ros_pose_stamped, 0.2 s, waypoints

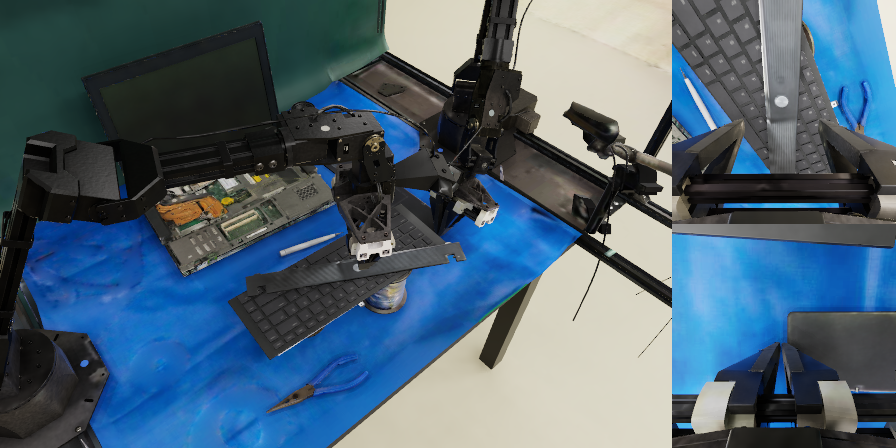R -149 -226 15, -5 37 -93, 100 4 -4, 0. L -163 -8 147, -1 0 -100, -88 47 1, 63. Camera -537 343 747, 52 -43 -73, -63 -77 0
right_pose: {position: {x: -0.1487, y: -0.2262, z: 0.0150}, orientation: {x: -0.684, y: -0.705, z: -0.118, w: 0.148}}
right_gripper: {position: 0.0000}
left_pose: {position: {x: -0.1629, y: -0.0079, z: 0.1470}, orientation: {x: 0.516, y: -0.856, z: -0.002, w: 0.002}}
left_gripper: {position: 0.0626}

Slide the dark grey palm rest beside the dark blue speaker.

right_pose: {position: {x: -0.1158, y: -0.2305, z: 0.0090}, orientation: {x: -0.684, y: -0.706, z: -0.115, w: 0.141}}
left_pose: {position: {x: -0.1624, y: -0.0076, z: 0.1463}, orientation: {x: 0.516, y: -0.857, z: 0.001, w: 0.006}}
